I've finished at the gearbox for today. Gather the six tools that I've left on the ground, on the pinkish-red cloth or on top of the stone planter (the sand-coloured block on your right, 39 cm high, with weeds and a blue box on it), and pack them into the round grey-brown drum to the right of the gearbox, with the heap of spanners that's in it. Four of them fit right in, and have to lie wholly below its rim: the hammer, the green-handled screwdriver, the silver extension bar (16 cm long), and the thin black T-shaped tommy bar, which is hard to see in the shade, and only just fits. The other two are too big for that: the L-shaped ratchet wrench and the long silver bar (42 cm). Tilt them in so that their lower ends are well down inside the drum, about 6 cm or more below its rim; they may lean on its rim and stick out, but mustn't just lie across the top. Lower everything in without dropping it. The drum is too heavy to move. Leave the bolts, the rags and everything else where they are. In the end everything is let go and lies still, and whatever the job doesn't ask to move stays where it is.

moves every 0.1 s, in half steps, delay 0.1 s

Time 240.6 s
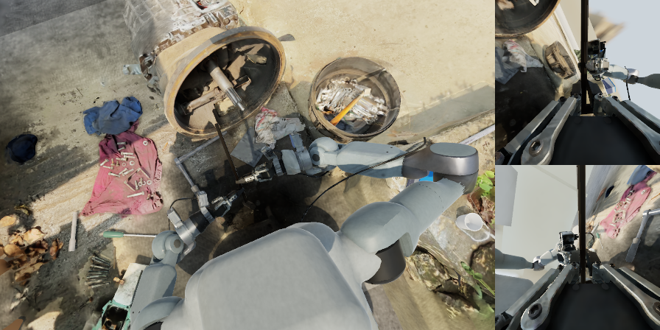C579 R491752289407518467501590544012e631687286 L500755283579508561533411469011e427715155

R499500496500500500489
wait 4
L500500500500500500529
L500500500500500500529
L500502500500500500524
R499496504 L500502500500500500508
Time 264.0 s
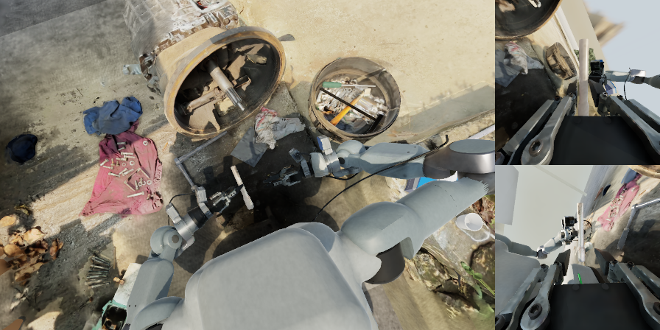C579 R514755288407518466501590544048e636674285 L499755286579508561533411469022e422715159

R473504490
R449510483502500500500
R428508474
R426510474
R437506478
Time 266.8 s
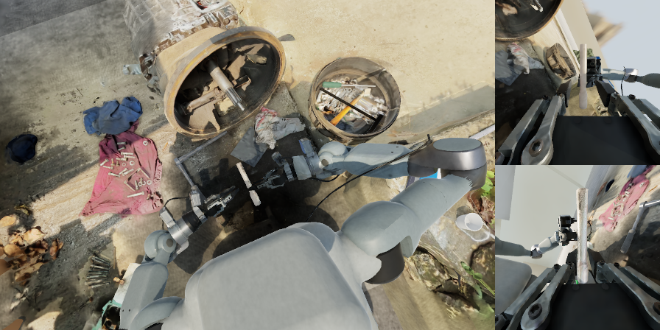C579 R505760287412524459501588548021e630681290 L490754281578507562533411469046e418708155

R546528647530470476490 L384484452500482502500
R550528648530472476490 L374480460500474500500
R557530641530476474490 L369478463498472500500e502428443
R564528641532480474490 L368480465498472502500e511436447
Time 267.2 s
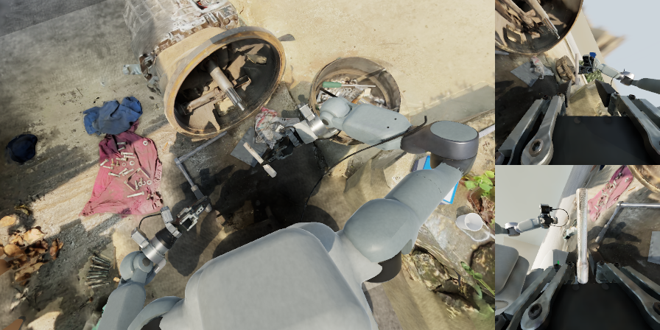C579 R515766314429548448503575566021e625679298 L465749273567506574537411474046e414693145

R573526633532482476490 L364480468500470502500
R581526626534486477490 L366482467500470502500
R588524622536490477490 L366482467498470502500
R591522616537492479490 L364480466498472502500
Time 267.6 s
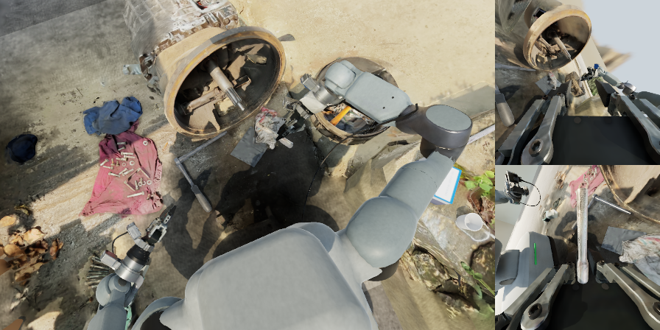C579 R531771338445570455505557582021e620676304 L438745267550507586542411483046e417683137

R593520610537494479490 L364480466500470502500
R599520610535496479490 L364480466500470502500e539488470
R604518606536498477490 L366480465498470500500e538496474
R606518605538500477490 L360476467500470500500
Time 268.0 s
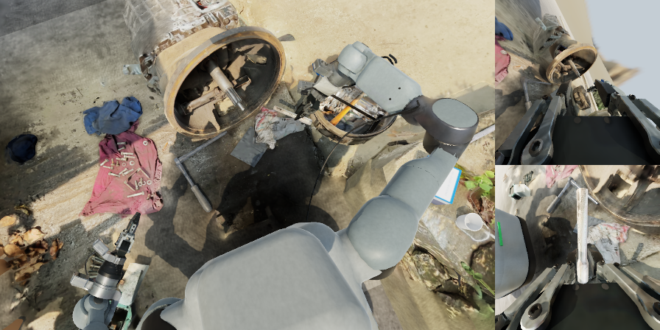C579 R550776359459587473507533594021e621672305 L411740261531507595544411492046e422678131

R610516598538504477490 L375480471500474502500
R613516594536506477490 L391484472500476502500
R615514591536506475490 L423488479500482500500
R616514589538506476490 L446494484500488500500
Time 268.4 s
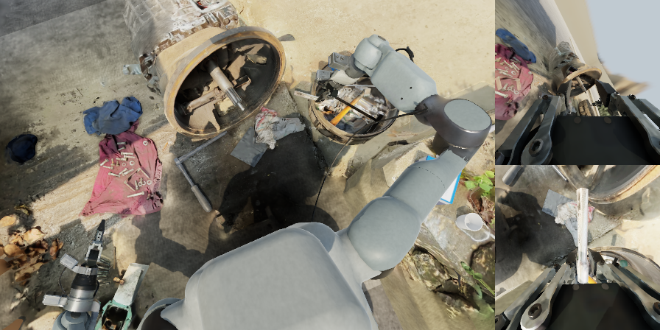C579 R572779378474597498512505599021e624669303 L390736257515507599546411499046e425677129

R618514587538506476490 L473498494500494500500
R617516583536508475490 L488500497
R605516574531508478490
R598514566529506482490
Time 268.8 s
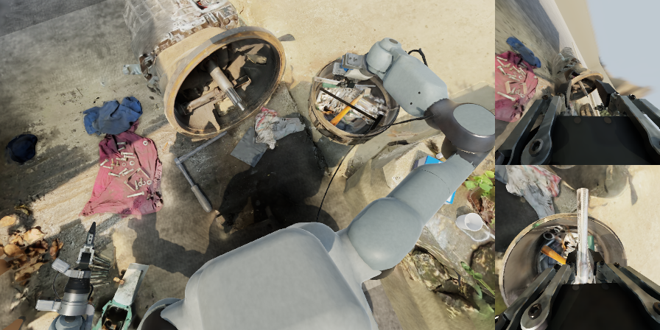C579 R594782395490596524515477596021e627667300 L387736256513507599546411500046e425677129

R574510547519504486490
R557508531513504488490
R529502519508502493490
R515502507
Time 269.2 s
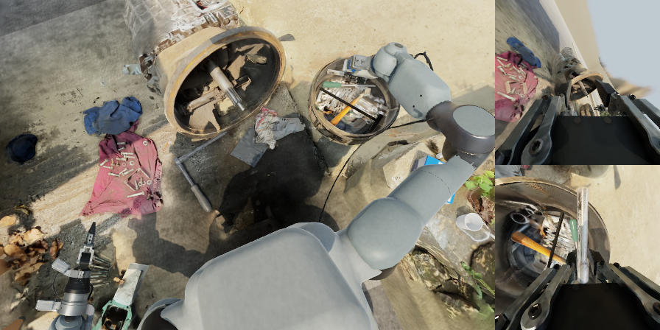C579 R604783402498594534515466593021e628668299 L386736256513507599545411500046e425677129

R505500503
R505500503
R505500503
R505500503
R503500503
hold
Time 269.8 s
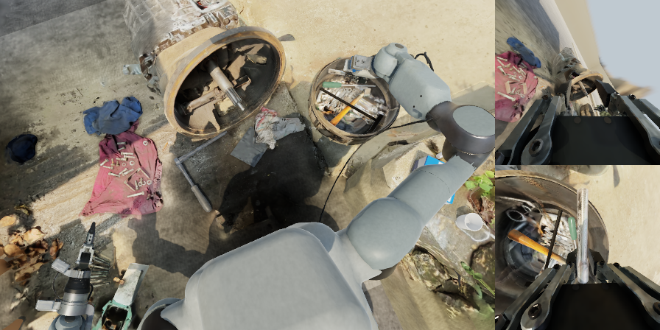C579 R605783403498594535515466593021e627668299 L386736256513507599545411500046e425677129

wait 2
R504508499497498493490
R509516498497496487490
R509526496494494478490
R513532495492492472490
